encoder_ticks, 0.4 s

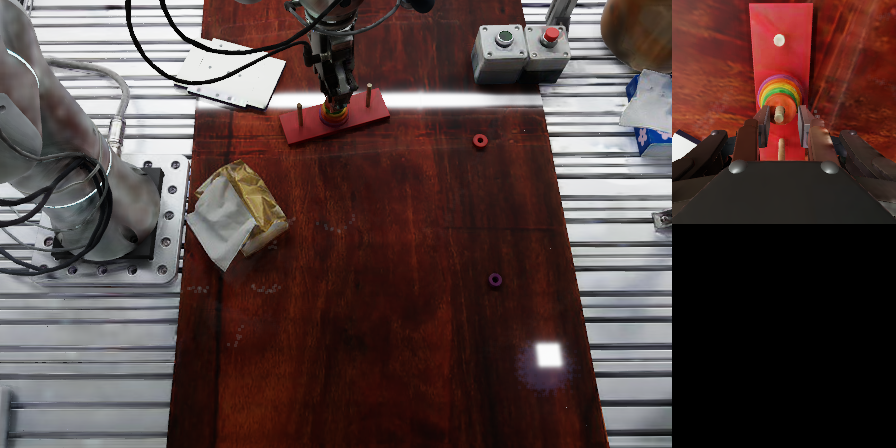R joints 15 -16 25 143 -17 67 36, 350 185 68, 0 0 -100, 31 -95 0, 26. Camera 360 -353 847, -1 38 -93, 100 0 0
2215,1868,2328,3677,1858,2805,2462,26

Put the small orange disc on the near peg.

2188,1851,2342,3678,1822,2814,2483,26
